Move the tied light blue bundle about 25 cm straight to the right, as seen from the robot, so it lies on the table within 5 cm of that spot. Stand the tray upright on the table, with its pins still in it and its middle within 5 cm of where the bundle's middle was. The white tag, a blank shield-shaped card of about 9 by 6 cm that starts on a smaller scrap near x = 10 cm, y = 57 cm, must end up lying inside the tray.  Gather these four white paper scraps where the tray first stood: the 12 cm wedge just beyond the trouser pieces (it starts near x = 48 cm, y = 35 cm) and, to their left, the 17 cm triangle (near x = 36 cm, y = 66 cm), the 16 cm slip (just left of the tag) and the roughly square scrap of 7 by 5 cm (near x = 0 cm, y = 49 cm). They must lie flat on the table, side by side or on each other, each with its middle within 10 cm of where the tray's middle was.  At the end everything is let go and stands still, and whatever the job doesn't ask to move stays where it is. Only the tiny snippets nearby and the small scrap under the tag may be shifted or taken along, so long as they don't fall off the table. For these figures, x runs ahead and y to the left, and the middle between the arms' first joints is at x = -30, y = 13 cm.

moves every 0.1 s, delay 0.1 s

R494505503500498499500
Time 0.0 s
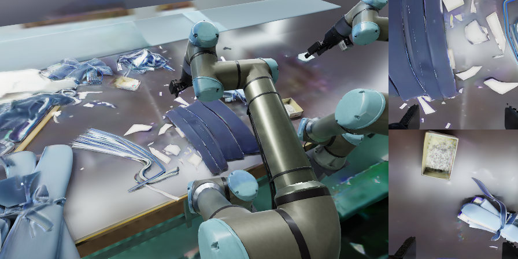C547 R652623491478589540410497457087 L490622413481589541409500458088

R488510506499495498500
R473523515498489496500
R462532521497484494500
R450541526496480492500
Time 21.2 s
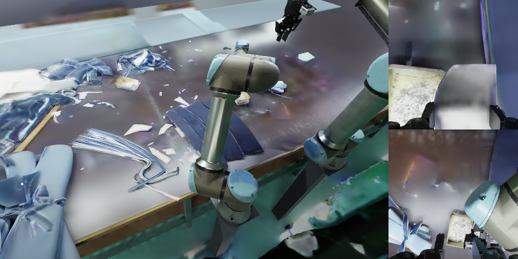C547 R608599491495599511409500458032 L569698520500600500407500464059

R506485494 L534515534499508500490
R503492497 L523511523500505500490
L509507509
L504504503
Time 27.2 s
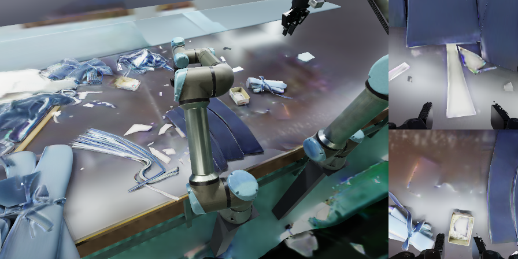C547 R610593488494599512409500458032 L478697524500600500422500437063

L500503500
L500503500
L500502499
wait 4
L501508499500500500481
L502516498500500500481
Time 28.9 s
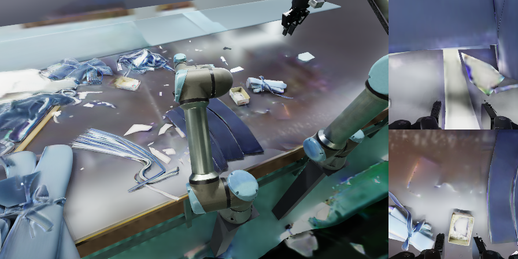C547 R610593488494599512409500458032 L480720522500600500422500437044

L500506500
L500503500
hold
hold
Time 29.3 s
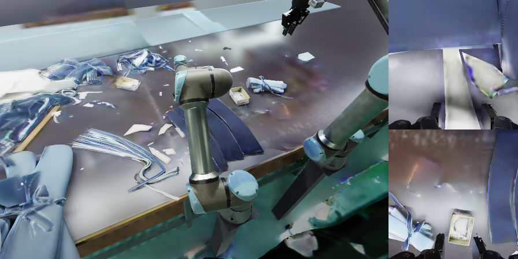C547 R610593488494599512409500458032 L480722522500600500422500437044

L500501500500500500485
L500501500500500500485
L500501500500500500486
L500499498499500500493
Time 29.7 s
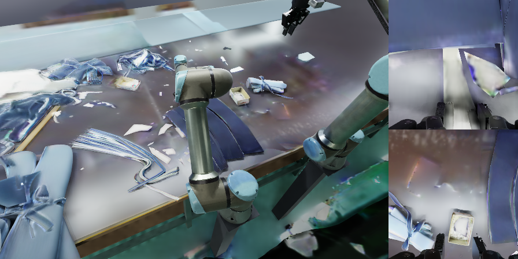C547 R610593488494599512409500458032 L480722522500600500422500437036

L500499499500500500493
L500499499500500500493
hold
hold
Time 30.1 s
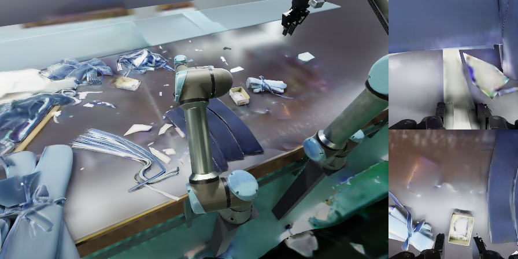C547 R610593488494599512409500458032 L480722522500600500422500437036

hold
L500492499
L500486499
L500470500
L499460501
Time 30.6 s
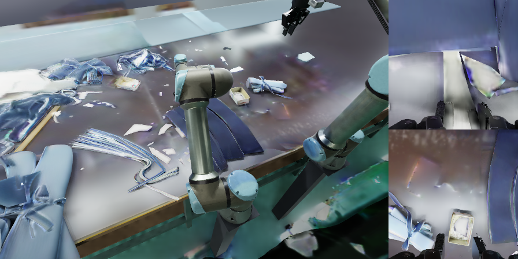C547 R610593488494599512409500458032 L480719521500600499422500437036

L505450501
L511451500
L514462500
L513475500
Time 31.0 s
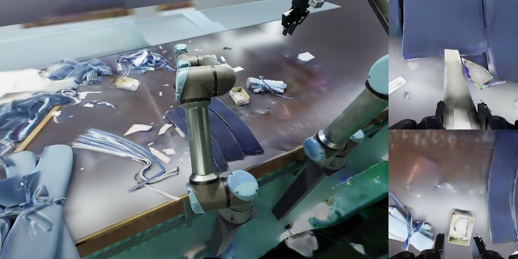C547 R610593488494599512409500458032 L483703521500600499422500437036

L507488500
L504494500
hold
hold
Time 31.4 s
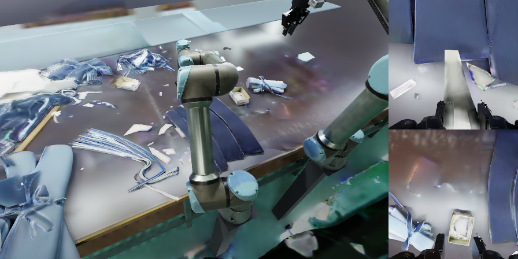C547 R610593488494599512409500458032 L485699521500600500422500437036

L500498501
L500498501
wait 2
L511499499500502500464
L522499497500504500490
L542500493500508500490
L554500491500511500490
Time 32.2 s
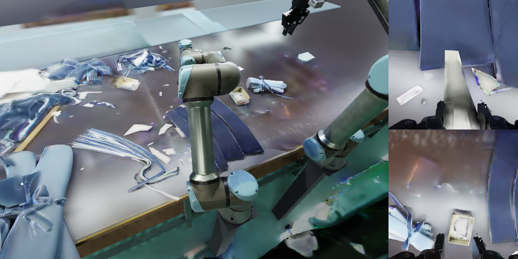C547 R610593488494599512409500458032 L490698520500600500420500440036

L569500489500514500490
L575500488500515500490
L578500487500515500490
L578500487500516500490
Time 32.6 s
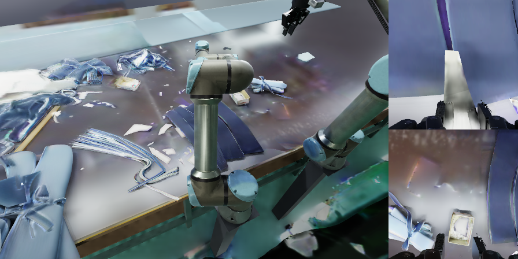C547 R610593488494599512409500458032 L515698516500600500411500454036

L578500487500516500490
L578500487500516500490
L578500487500515500490
L578500487499515500490
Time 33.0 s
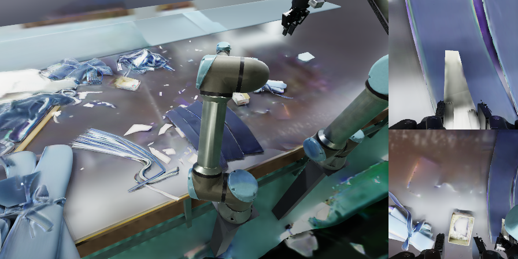C547 R610593488494599512409500458032 L544698511500600500404500473036

L578500487499516500490
L578500487500516500490
L578500487500516500490
L578500487500515500490
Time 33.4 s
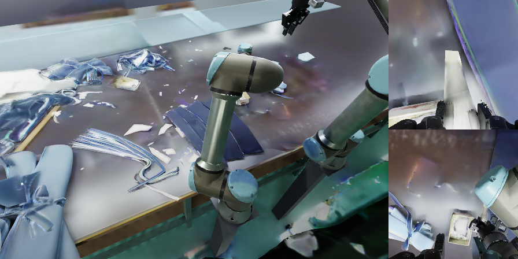C547 R610593488494599512409500458032 L572698506500600500400500493036

L577500487499515500490
L578503487500515500490
L578503487500516500490
L579503487500516500490
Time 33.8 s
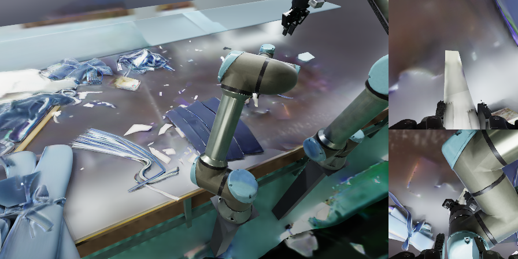C547 R610593488494599512409500458032 L601697501500600500401500512036

L578502488499516501490
L578502487499516501490
L577503487499516500490
L577503487500515500490
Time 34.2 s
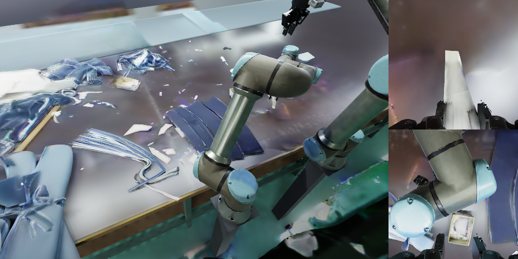C547 R610593488494599512409500458032 L630696496500600500405500532036

L577503488500515500490
L578503487500515501490
L572510488500516501490
L567517489499515501490
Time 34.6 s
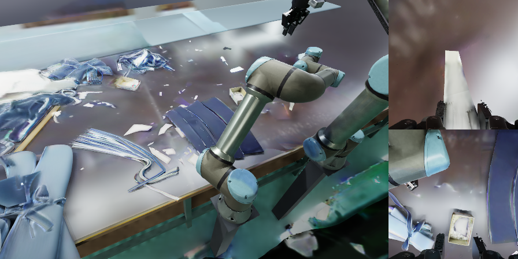C547 R610593488494599512409500458032 L659696492500600500413500549036

L542535493499510500490
L523548496499504500490
L505552498
L503547498
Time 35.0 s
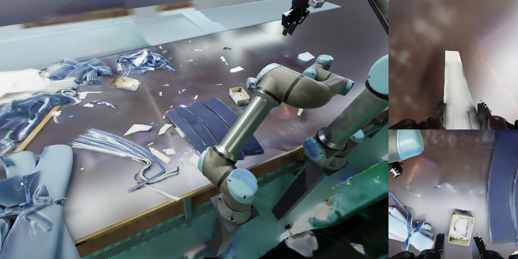C547 R610593488494599512409500458032 L674710489500600500419500559036

L500534498
L499525499
L499513499
L499509499
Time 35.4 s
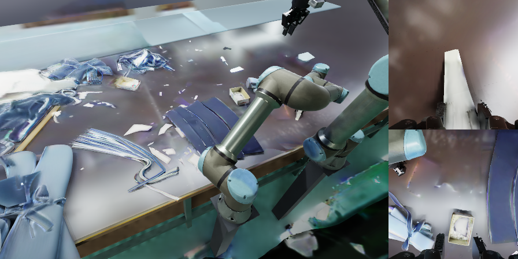C547 R610593488494599512409500458032 L674718489500600500419500559036

L499505499
L499504499
L499503499
hold
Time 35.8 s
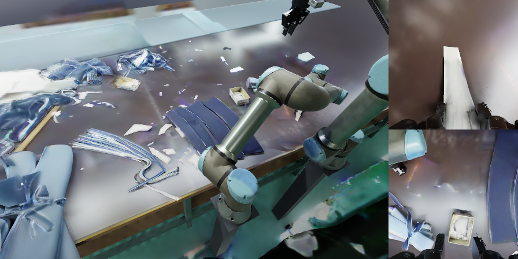C547 R610593488494599512409500458032 L674720489500600500419500559036

hold
L500500500500500500517
L500500500500500500517
L500500500500500500517
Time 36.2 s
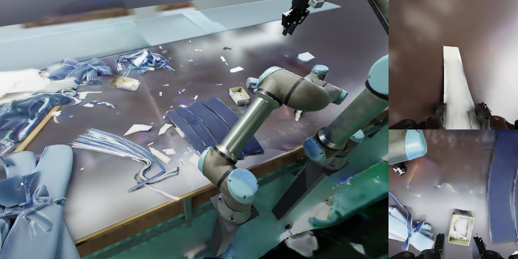C547 R610593488494599512409500458032 L674720489500600499419500559039

L500500500500500500511
L500491500
L500482500
L490465496501497500500
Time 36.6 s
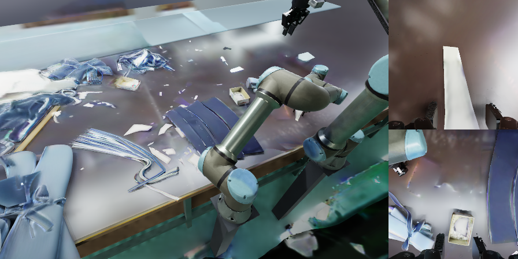C547 R610593488494599512409500458032 L673719489500600499419500559053

L481452493501495500500
L458454484501490500500
L443462479500488500500
L431470474501485500500
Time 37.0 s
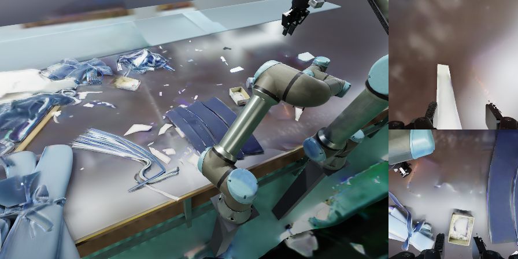C547 R610593488494599512409500458032 L660704484500600499413500550053

L432472474501485500500
L430480473501485500500
L429485474501485500500
L428492473501485500500
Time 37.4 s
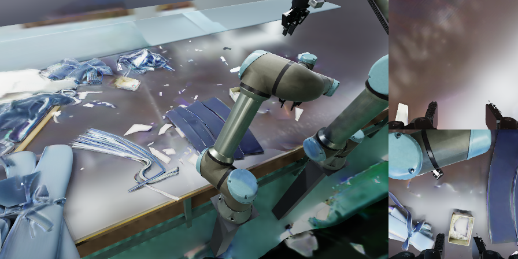C547 R610593488494599512409500458032 L638697475500600499406500535053

L429495473501485500500
L428498473500486500500
L428498473500486500500
L428498473500485499500
